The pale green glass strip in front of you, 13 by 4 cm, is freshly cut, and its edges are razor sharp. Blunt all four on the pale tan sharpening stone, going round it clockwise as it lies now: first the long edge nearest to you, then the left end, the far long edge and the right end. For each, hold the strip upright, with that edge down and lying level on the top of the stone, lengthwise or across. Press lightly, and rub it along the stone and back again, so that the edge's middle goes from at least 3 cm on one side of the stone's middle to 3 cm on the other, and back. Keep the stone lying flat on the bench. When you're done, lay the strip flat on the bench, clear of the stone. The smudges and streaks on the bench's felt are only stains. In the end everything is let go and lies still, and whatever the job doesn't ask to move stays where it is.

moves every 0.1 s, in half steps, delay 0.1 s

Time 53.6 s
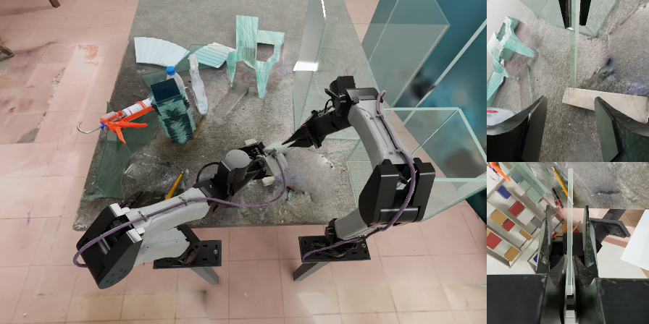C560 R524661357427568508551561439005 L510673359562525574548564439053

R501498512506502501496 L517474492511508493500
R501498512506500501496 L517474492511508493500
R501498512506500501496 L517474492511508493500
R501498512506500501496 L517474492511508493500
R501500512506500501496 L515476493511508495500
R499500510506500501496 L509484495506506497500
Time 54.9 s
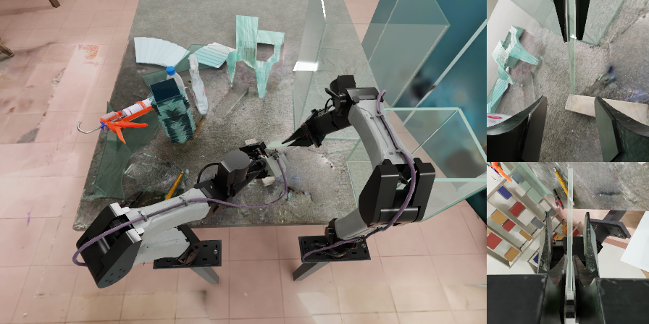C560 R524660357427568509550562440005 L512670358564521574547565441053

R500502504 L502496496
L502496496
L502496496
L503496494
L506494497498504498500
L512492499
L523494510496504498500
L532494519496504498500
L530490519
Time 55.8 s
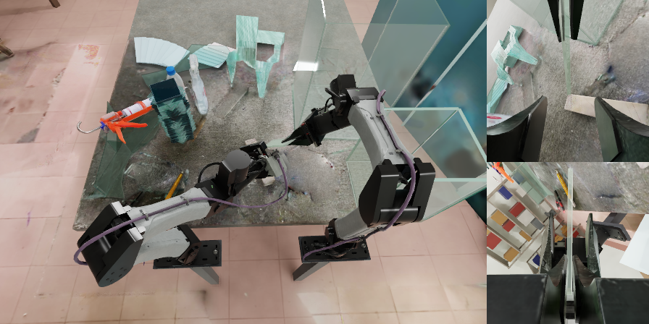C560 R524660358427568511550563441005 L512671359564522574546565440053

L528482519499502492500
L526478519501502490500
L528480521501502492500
L526480519501502492500
L521478514501502492500
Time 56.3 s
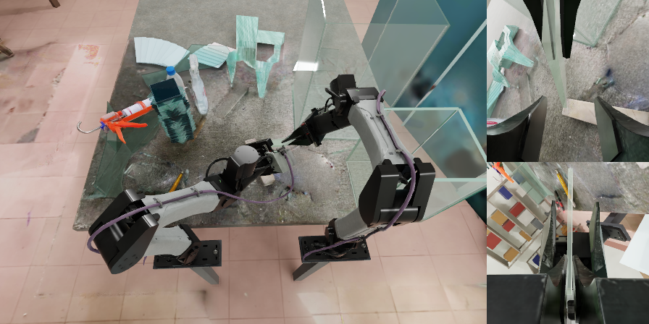C560 R524660358427568511550563441005 L516673362563524573545565439053

L519478514501502490500
L519480516501504492500
L519482514501504492500
L519482510501504492500
L515480508501504492500
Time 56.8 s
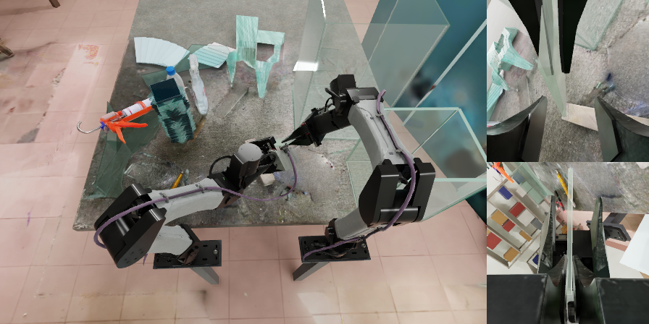C560 R524660358427568511550563441005 L518673364564524573545565439053

L512480503501504492486
L510478501501504492486
L510480501501504492460
L510480501501504492460
L510480501501504492474
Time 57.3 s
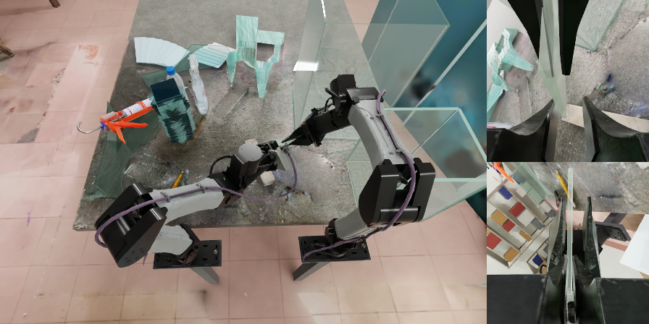C560 R524660358427568511550563441005 L518673364564524573546565439027

R500496502 L510484497498506496500
L510484497500506496500
L510484499500506496500
L510484497500506496496
L510484497500506496496
L510484497500506496496
L510484499500506496496
L510484497500506496496
L510484497500506496496
L510486497500506496496
L510486497500506498496
L510486497500506498496
L510486497500506498496
L510486497500506496496
L510486497500506496496
L510486497500506496496
L510486497500506496496
L510488497500506496496
L510488497500506498496
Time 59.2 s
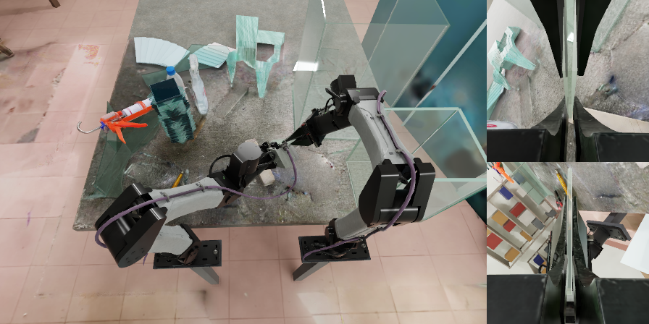C560 R524661358427568511550563441005 L518672365563522574548564440005

L510488497500506498496
L510488497500506498496
L509490495500506498496
L509490495500506498496
L509492495500506498496
L509490495500506498496
L509492495500506498496
L509490495500506498496
L509490495500506498496
R500502500500500500514 L509490495500506498496
R500502500500500500512 L509490495500506498496
R500502500500500500509 L509490495500506498496
L500494500
L496496502
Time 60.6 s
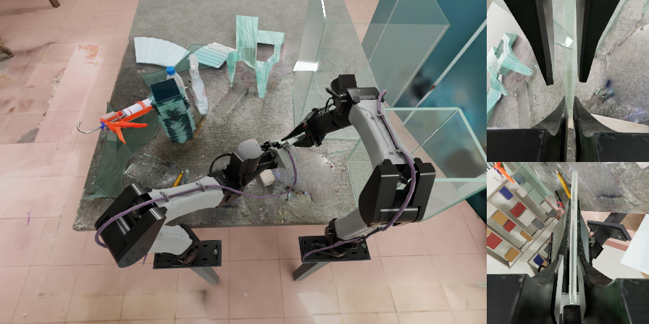C560 R524660358427568511550563441016 L520671364566522572546563438005

L494496503
R500502500500500500514 L491496505
R500502500500500500514 L491496505
R500502500500500500509 L491496505502494500496
L491496505502494500496
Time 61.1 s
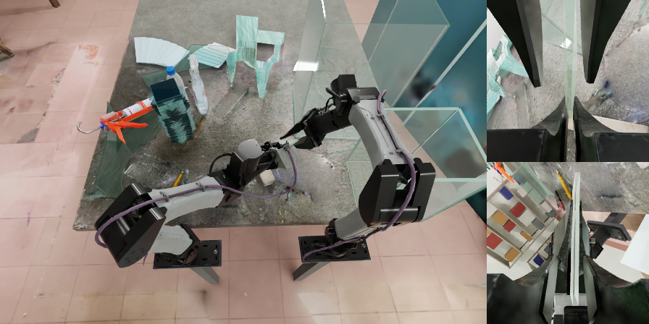C560 R524660358427568511550563441029 L520671364567522571545563437005

L489496505502494500496
L489496505502494500496
R514488497500500500524 L489496505502494500496
R529476495500500500524 L489496505502494500496
R545468488505496507515 L487502505496496496496
R554466479509490515500 L486510503489498493496
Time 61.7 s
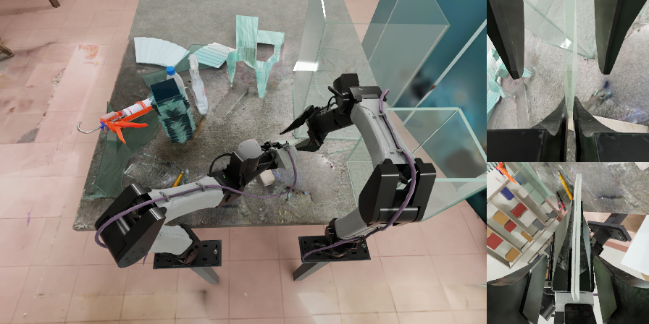C560 R526659359427567513549565442053 L520671364567522571545563437005

R541480472508486519500 L484526498475504486496
R523492468506482519500 L480540496464510480496
R507494473527466511500 L479552492454514475496
R500496476546454501500 L482560482448518475496
R500496480575436493500 L487568473444522474496
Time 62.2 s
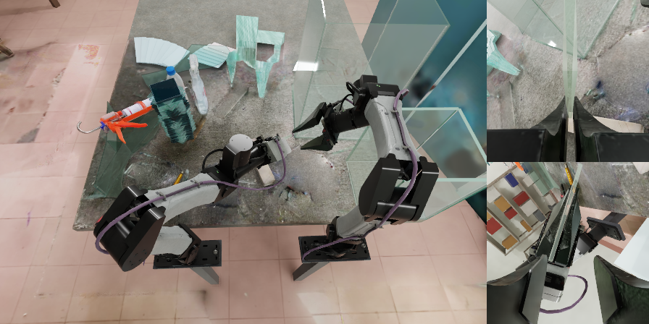C560 R533656358421560514547573451053 L518672366571523566548552430005

R500494484598422488500 L487576469442524474496
R499492486612414483500 L487586465440524476496
R495496485618408482500 L488598463436526478496
R498496484608414483500 L492596463444522480496
R499492486600422484500 L493586465454520481496
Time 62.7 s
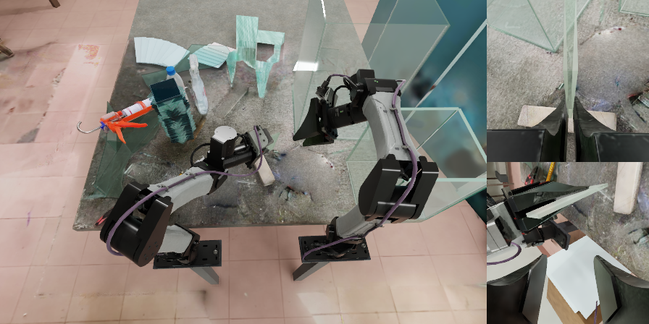C560 R534658358420559513560576526053 L514680365583527549545519413005

R496496483575444495500 L499578468469514487496
R492502481552462503500 L498570476479510490496
R488510479533476509500 L498564480486504495496
R488514483521484510500 L493554487490502497496
R489512491519488512500 L491548489492500497496
